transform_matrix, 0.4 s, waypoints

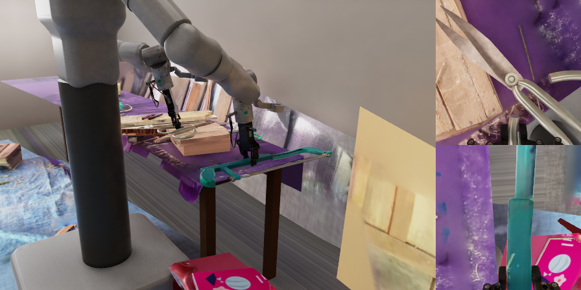R 377 -305 65, 17 -1 -98, -6 -100 0, 29. L 285 -17 130, 20 -18 -96, -60 -80 2, 12. Camera -376 -1157 500, 56 76 -32, 81 -59 0
right matrix: 0.983 -0.058 0.175 0.377 -0.057 -0.998 -0.012 -0.305 0.175 0.002 -0.985 0.065; gripper: 0.029
left matrix: 0.770 -0.605 0.202 0.285 -0.577 -0.796 -0.181 -0.017 0.270 0.023 -0.962 0.130; gripper: 0.012

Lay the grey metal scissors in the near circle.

right matrix: 0.983 -0.058 0.173 0.374 -0.056 -0.998 -0.017 -0.280 0.173 0.007 -0.985 0.063; gripper: 0.000
left matrix: 0.863 -0.458 0.212 0.317 -0.431 -0.887 -0.164 0.105 0.263 0.050 -0.963 0.129; gripper: 0.000
